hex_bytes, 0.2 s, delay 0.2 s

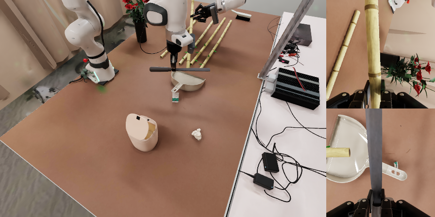R 45 568 711, 1 100 -1, -12 -1 -99, 17. L 200 535 1242, -90 40 15, -41 -91 -7, 21. Camera 770, -2 79 61, 100 3 0

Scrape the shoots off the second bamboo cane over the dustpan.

8257E86EF8267AB7E1FEC7F98147F085E81B816FEF
